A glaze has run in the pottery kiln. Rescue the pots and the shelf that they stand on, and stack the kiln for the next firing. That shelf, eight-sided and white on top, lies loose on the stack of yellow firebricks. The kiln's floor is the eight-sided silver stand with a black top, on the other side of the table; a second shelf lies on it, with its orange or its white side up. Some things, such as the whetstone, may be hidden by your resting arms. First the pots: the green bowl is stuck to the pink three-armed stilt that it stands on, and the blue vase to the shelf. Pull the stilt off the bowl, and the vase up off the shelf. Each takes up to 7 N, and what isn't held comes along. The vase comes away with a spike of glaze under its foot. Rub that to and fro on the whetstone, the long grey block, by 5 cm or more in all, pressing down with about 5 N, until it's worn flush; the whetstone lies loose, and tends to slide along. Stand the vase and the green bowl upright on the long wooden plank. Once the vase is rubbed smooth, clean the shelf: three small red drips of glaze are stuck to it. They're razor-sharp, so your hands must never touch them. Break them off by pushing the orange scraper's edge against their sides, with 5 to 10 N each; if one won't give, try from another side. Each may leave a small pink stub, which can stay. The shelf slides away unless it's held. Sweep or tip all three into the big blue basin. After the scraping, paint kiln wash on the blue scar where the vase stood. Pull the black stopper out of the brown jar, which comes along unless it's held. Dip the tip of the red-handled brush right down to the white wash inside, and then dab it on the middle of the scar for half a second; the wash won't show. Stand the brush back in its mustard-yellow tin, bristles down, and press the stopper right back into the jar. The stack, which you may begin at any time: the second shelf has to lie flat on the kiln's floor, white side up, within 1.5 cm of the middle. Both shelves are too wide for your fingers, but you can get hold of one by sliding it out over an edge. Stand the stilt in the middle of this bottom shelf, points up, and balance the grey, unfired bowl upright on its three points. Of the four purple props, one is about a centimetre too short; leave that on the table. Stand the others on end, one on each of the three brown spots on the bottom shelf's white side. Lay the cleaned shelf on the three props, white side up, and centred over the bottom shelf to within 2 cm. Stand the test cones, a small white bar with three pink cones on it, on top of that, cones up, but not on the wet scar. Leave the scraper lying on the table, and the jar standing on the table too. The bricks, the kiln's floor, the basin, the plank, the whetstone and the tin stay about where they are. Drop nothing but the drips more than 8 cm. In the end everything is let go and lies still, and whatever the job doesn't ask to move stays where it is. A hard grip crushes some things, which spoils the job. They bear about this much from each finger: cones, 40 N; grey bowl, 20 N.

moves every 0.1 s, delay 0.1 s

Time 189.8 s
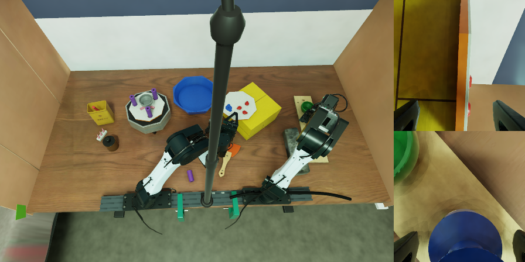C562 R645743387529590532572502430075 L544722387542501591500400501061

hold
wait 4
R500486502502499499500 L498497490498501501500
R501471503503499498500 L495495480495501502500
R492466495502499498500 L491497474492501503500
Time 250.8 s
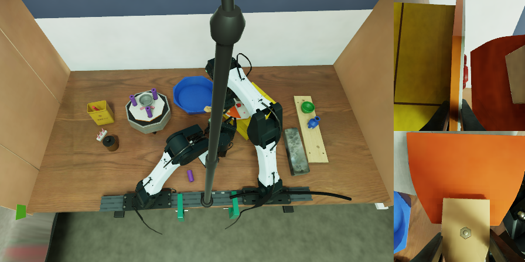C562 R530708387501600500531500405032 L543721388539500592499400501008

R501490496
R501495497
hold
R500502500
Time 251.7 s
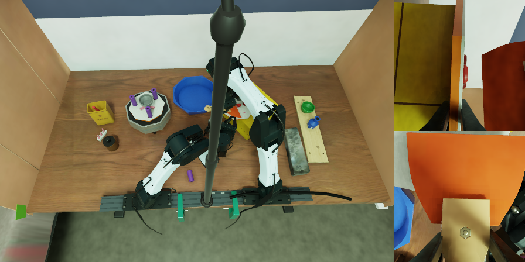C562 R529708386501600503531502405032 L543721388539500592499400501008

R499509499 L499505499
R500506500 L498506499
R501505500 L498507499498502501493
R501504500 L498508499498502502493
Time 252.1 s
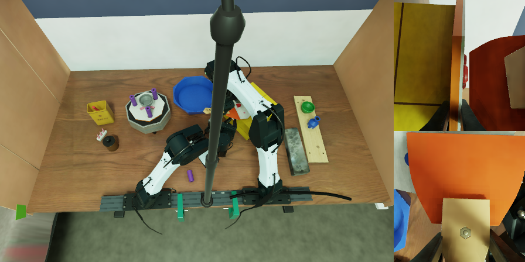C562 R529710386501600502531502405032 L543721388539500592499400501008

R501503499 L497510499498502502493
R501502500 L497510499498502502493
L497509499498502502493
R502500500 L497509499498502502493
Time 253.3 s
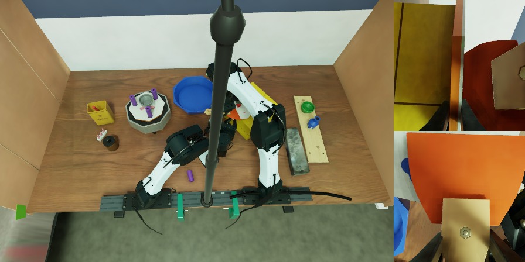C562 R531711387501600503531503405032 L543721388539500592499400501008

R514503504 L497509499498502502493
R513503505 L497509499498502502493
R513504505 L497509499498502502493
R513504504 L497509499498502502493
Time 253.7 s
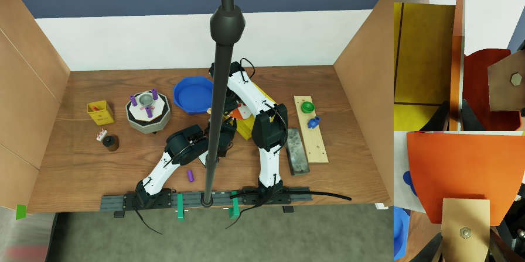C562 R533711387501600503531503405032 L543721388539500592499400501008

R514504504 L497509499498502502493
R514504504 L497509499498502502493
R514504505 L497510499498502502493
R514505504 L497509499498502502493
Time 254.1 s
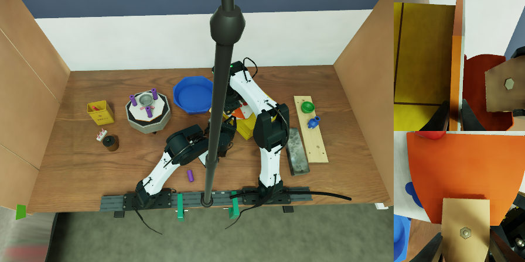C562 R536711388501600503531503405032 L543721388539500592499400501008

R515505505 L497509499498502502493
R517505506 L497509499498502502493
R519506507 L497509499498502502493
R521506507 L497509499498502502493
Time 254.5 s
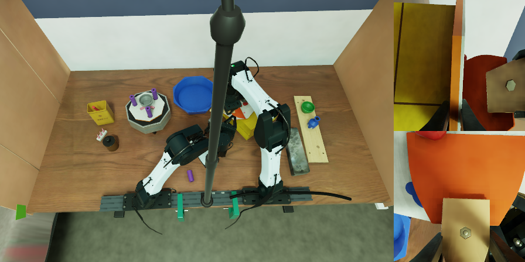C562 R536711388498600503532503405032 L543721388539500592499400501008

R523507508499501497490 L497509499498502502493
R523508508499501496490 L497509499498502502493
R522508508500502495490 L497509499498502502493
R522509508500502495490 L497509499498502502493
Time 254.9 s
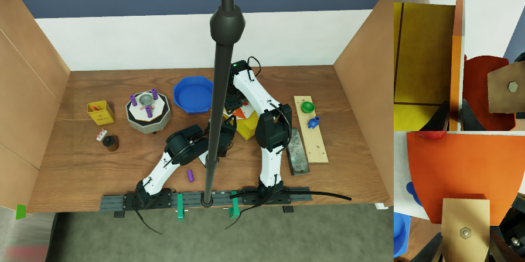C562 R536710388496600502533503406032 L543721388539500592499400501008

R521509508500502495490 L497509499498502502493
R521509508500502495490 L497509499498502502493
R521509508499502494490 L497509499498502502493
R518509506499502495490 L497509499498502502493
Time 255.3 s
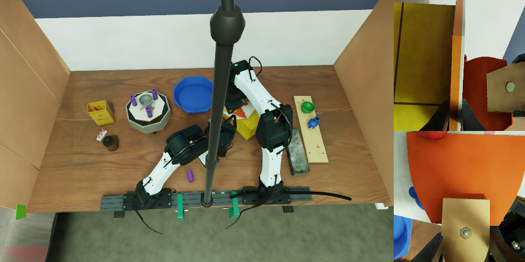C562 R542711390500600504530504405032 L543721388539500592499400501008

R501506500 L497509499498502502493
R491505497498498501490 L497509499498502502493
R489503497498498502490 L497509499498502502493
R490503497498498502490 L497509499498502502493
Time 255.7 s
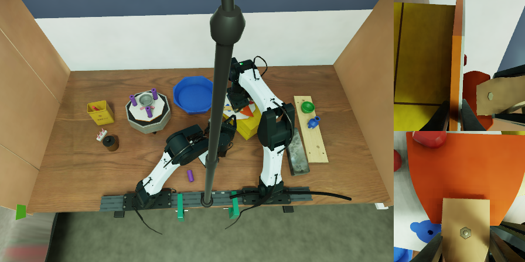C562 R545712391504600504530503405032 L543721388539500592499400501008

R490502498498498503490 L497509499498502502493
R491502498498499504490 L497509499498502502493
R492501498498499504490 L497509499498502502493
R492501498499499504490 L497509499498502502493
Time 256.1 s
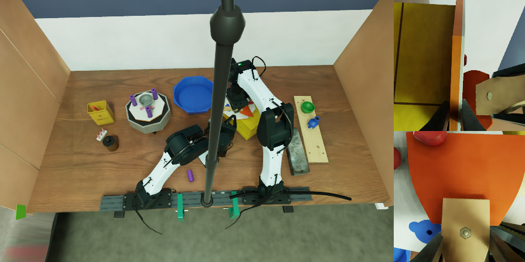C562 R545712391505600504531502405032 L543721388539500592499400501008

R492501499499499504490 L497509499498502502493
R493501498499500503490 L497509499498502502493
R493501499499500503490 L497509499498502502493
R494501499499500503490 L497509499498502502493
R496501499 L497509499498502502493
R497501499 L497509499498502502493
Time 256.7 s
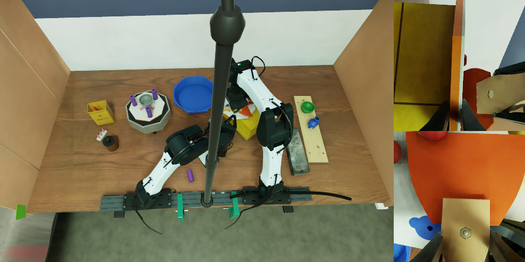C562 R544712391504600504531503405032 L543721388539500592499400501008

R497501499 L497509499498502502493
R498501499 L497509499498502502493
R498501499 L497509499498502502493
R498501499 L497509499498502502493
R498501499 L497509499498502502493
R496500501 L497509499498502502493
R494498503 L497509499498502502493
R495494503 L497509499498502502493
R498489503 L497509499498502502493
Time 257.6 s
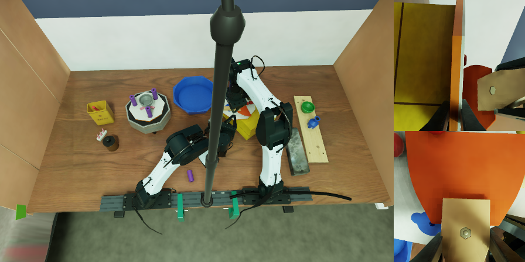C562 R541712392500600502531502405032 L543721388539500592499400501008

R503489503 L497509499498502502493
R507491503503501497490 L497509499498502502493
R511492503504501495490 L497509499498502502493
R512492503504501494490 L497509499498502502493
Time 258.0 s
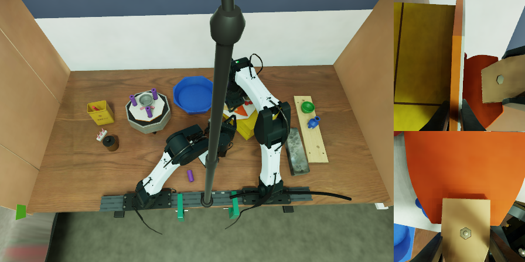C562 R539711391496600501532502405032 L543721388539500592499400501008

R508484502504500494490 L497509499498502502493
R504475501503500494490 L497509499498502502493
R512472500505502494490 L499506499499502501493
R524473501508506494490 L501503500
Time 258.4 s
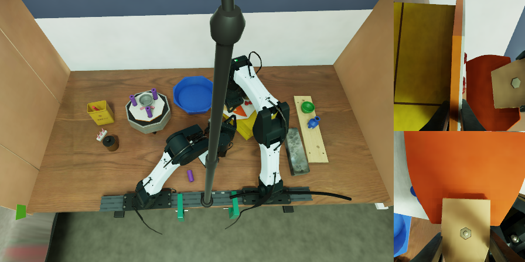C562 R536708390495600498534499406032 L543721388539500592499400501008

R540476494506511493490 L502500500500502500493
R550473486506514493490 L503497501501502499493
R548474488506513492490 L504497501
R550477487507513492490 L505495501502502499493
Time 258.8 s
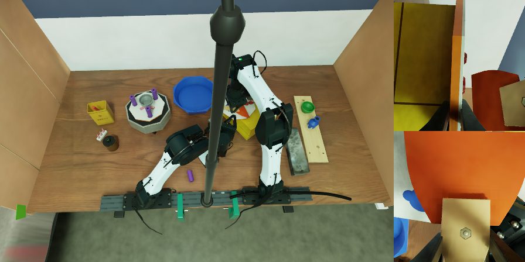C562 R544705386494600497525498403032 L543721388539500592499400501008

R553483485506514492490 L506493501503502498493
R556486484506515492490 L507492501503503498493
R558487485507516492490 L506489501503502499493
R557489484507516491490 L505486501503502498493
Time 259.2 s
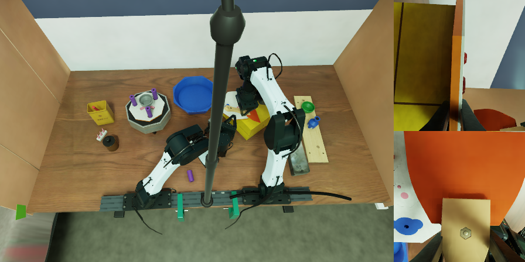C562 R554704381494600496513497401032 L543721388539500592499400501008

R554491484506515491490 L505483501503502498493
R555493484505515491490 L504482501503502498493
R555495484505514491490 L504482501503502499493
R554495484505514491490 L503482501503502499493
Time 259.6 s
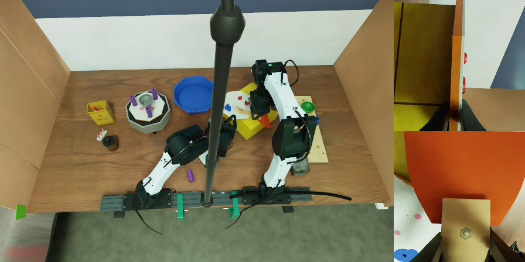C562 R566706377494600496498496400032 L543720388539501592500400501008

R542493488505510490490 L503482500503502498493
R537491488505508490490 L503483500503502498493
R535492489504507490490 L502482500503502499493
R537491488504507490490 L502482500503502499493
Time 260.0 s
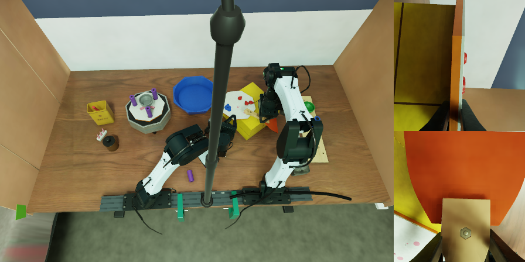C562 R573707374494600497489496401032 L543720388539501592500400502008

R535491489504506490490 L502483500503502499493
R532491490504505490490 L501486501503502499493
R530491490504504490490 L500486501
R529491490504504490490 L499487502
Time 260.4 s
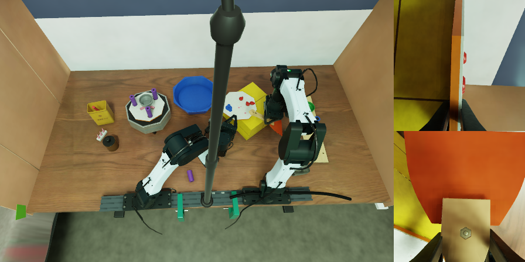C562 R577707373493600497484496401032 L544720387542502591500400502008

R529491490503504490490 L497488503503498499493
R529490490503504490490 L496488504502497499493
R527491491503504490490 L496488504502497499493
R523491491503503490490 L496489504502497499493
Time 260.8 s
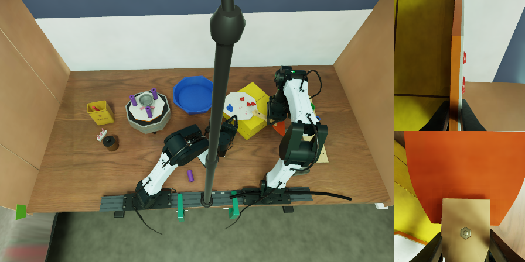C562 R580708372493600498482496402032 L545719387543502590501400502008

R521490492503502490490 L496491503502497498493
R520490492503502490490 L497494503501497499493
R520490493504502490490 L498495502
R520489493504502490490 L498495502
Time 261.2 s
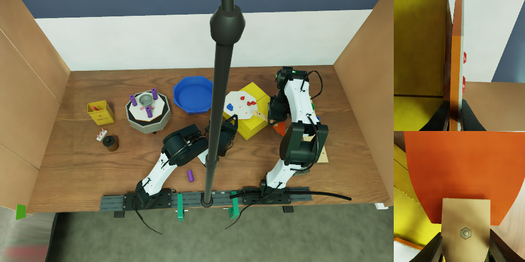C562 R581707371493600498481497402032 L545718387543501590501400501008

R519491494503501490490 L498496502
R516495495501501491490 L499498502
R512500497499500493490
R508501498499500495490
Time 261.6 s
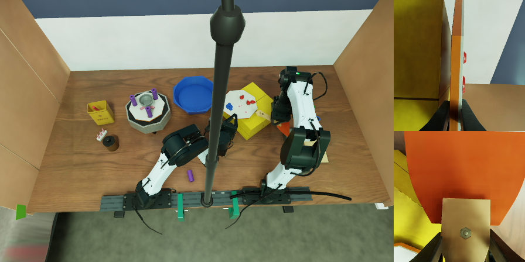C562 R584705370499600501480501402032 L544717387542501591501400501008

R505500499499500497490
R503500500
hold
hold
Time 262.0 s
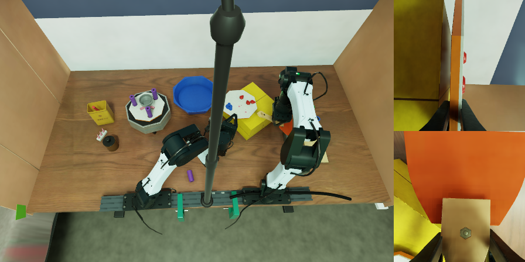C562 R586705370502600501480501402032 L544717387541501591501400501008

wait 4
L487498503
L472497505
L466498505
L460501505499499501493
L460504502498500502493
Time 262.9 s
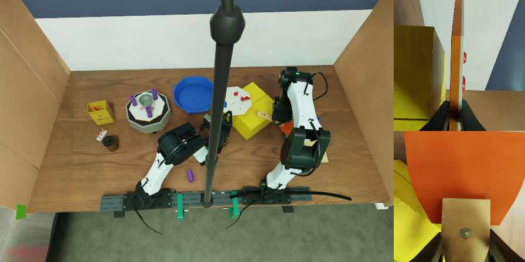C562 R586705370502600501480501402032 L535714390538499593499400499008

L471505499497502502493
L469503500496499502493
L466502499494496502493
L471505499494497502493
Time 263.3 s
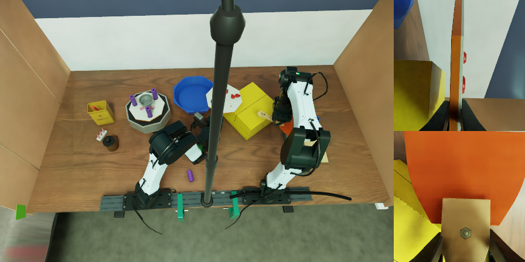C562 R586705370503600501480501402032 L525712392535502594501400501008

L466505501494494501493
L460507501493493502493
L465510500494494502493
L463508501494493501493
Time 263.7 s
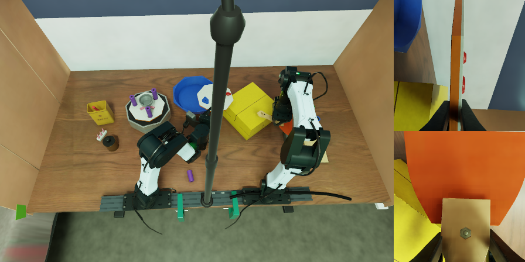C562 R586705370502600501480501402032 L514710393528505596501400505008

L461511501493492501493
L465512500493493501493
L463512501494492501493
L459516500493491502493
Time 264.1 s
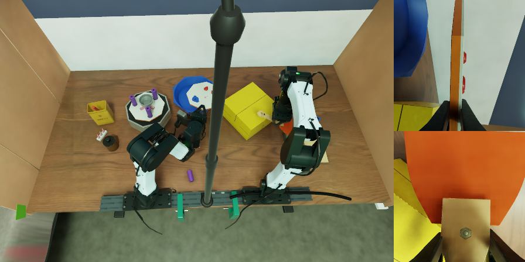C562 R585705370502600501480501402032 L505709395521509597501400509008

L465518499493492502493
L463521499493491501493
L462524499493491501493
L465524499493492502493
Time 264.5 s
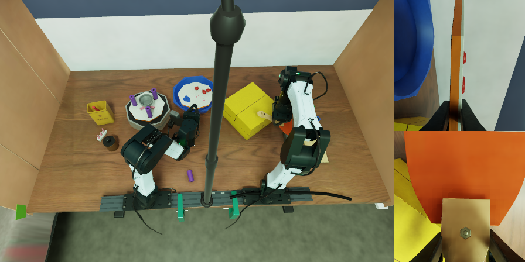C562 R585705370502600501480501402032 L495711396512513598501401513008

L479513501491495501493
L493500504489498500493
L498490506489499498493
L501480511491499495493
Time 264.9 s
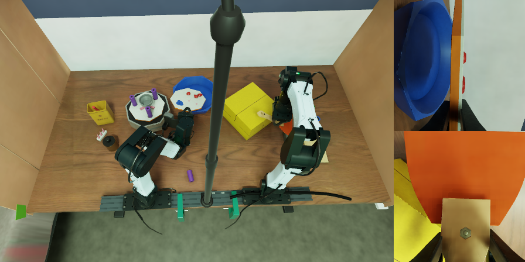C562 R585705370502600501480501402032 L489716397506528596506404528008

L502482510491500494493
L501488509489500495493
L502491509488500496493
L503490510488500496493
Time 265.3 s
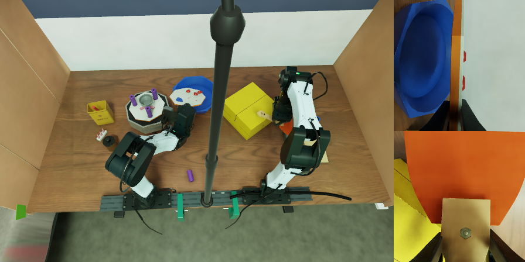C562 R585705370502600501480501402032 L489712399505542590506410542008

L504491511488500496493
L504493511488500497493
L504494511488500497493
L504496511487500497493
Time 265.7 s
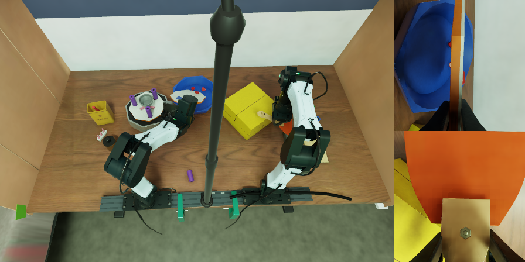C562 R585705370502600501480501402032 L490708401505555583506417555008

L503501509491500497493
L502508507494500498493
L501514504495500499493
L500516503495499500493
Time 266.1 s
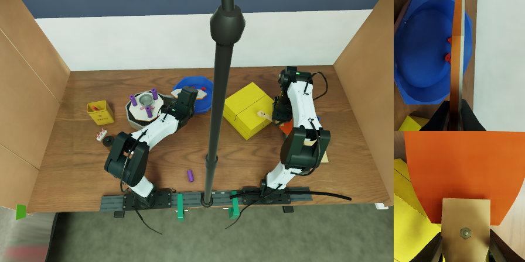C562 R585705370502600501480501402032 L491705402507559580505419559008

L499514504496499500493
L499513504496499500493
L499511502497499500493
L500506501
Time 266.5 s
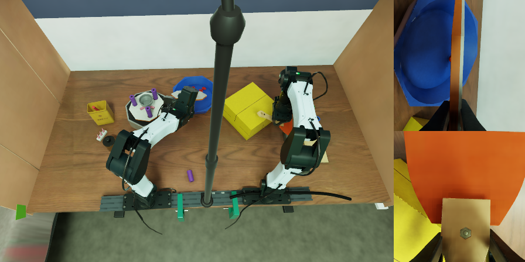C562 R585705370502600501480501402032 L490708403507562578505421561008

L500502501
hold
hold
R496509492500496496490 L491489497504502499493
R492517485501492493490 L481477494508504498493
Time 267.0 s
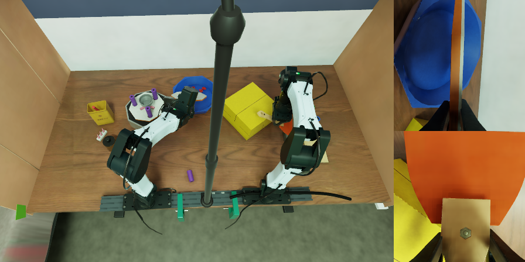C562 R586705370502600502480502402032 L490709403507562578504421562008

R490525475500489490490 L473467490511506498493
R491517476500490490490 L477473485509507500493
R494516476500490488490 L478480484509509501493
R495520475500489487490 L476487483509511501493
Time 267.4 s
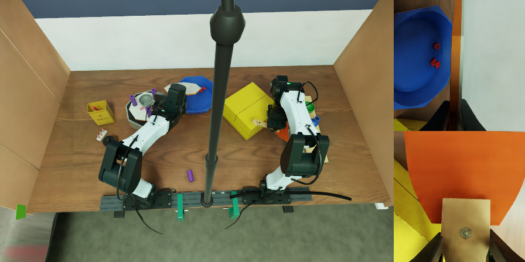C562 R582713365509600503490504401032 L482696403512550586501414550008

R495525470500488485490 L471486482509512501493
R499516477500492488490 L482491485506510502493
R500516479500492488490 L483495484508512501493
R499520479502491487490 L479502482509514500493
